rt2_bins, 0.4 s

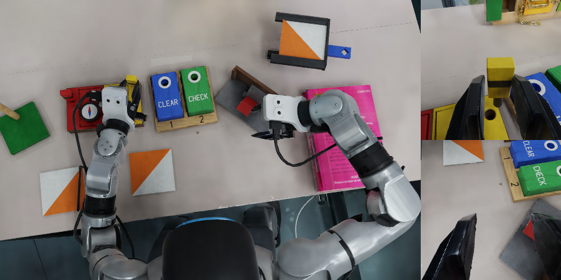R 286 -114 142, 11 75 -65, 99 -12 3, 47. L 414 140 102, 93 -25 -27, -25 -97 2, 22. Camera 81 0 921, 22 -2 -97, -10 -100 0

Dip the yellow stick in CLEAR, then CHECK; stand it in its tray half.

0 128 128 128 128 128 128 108 127 129 126 128 128 129 231
